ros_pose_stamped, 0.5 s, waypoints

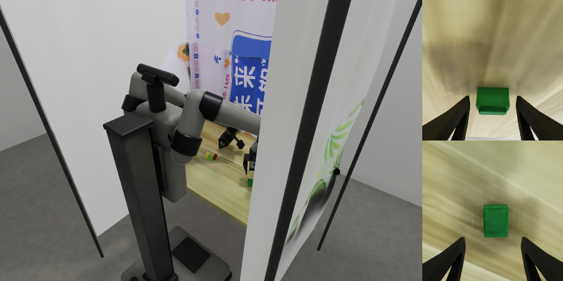R 338 -220 65, -17 -9 -98, -48 88 0, 56. L 488 82 22, -7 44 -89, -98 -19 -2, 46. Camera -524 -661 912, 64 52 -56, 63 -77 0
right_pose: {position: {x: 0.3380, y: -0.2204, z: 0.0651}, orientation: {x: 0.244, y: -0.965, z: 0.022, w: 0.092}}
right_gripper: {position: 0.0556}
left_pose: {position: {x: 0.4883, y: 0.0822, z: 0.0225}, orientation: {x: -0.751, y: 0.619, z: 0.172, w: 0.152}}
left_gripper: {position: 0.0462}

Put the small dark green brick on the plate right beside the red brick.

right_pose: {position: {x: 0.3378, y: -0.2204, z: 0.0650}, orientation: {x: 0.245, y: -0.965, z: 0.022, w: 0.092}}
right_gripper: {position: 0.0561}
left_pose: {position: {x: 0.4926, y: 0.0613, z: 0.0820}, orientation: {x: -0.749, y: 0.622, z: 0.168, w: 0.152}}
left_gripper: {position: 0.0555}
